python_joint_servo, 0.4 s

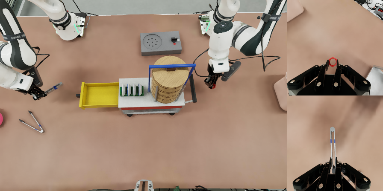R joints 4 12 -10 -133 12 142 -137, 505 -563 104, -4 9 -100, 84 54 1, 16. L joints -28 3 11 -149 50 159 -108, 459 397 110, 30 19 -93, 68 -73 7, 32. Camera 829 27 933, -35 -2 -94, 0 100 -2
right.servo_j([0.072, 0.201, -0.172, -2.325, 0.214, 2.472, -2.398])
right.gripper.move(0.016)
left.servo_j([-0.496, 0.050, 0.185, -2.600, 0.872, 2.768, -1.877])
left.gripper.move(0.032)

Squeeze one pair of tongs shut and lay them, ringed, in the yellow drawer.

right.servo_j([0.110, 0.093, -0.148, -2.351, 0.224, 2.371, -2.274])
right.gripper.move(0.000)
left.servo_j([-0.585, -0.173, 0.128, -2.645, 0.500, 2.570, -1.782])
left.gripper.move(0.000)
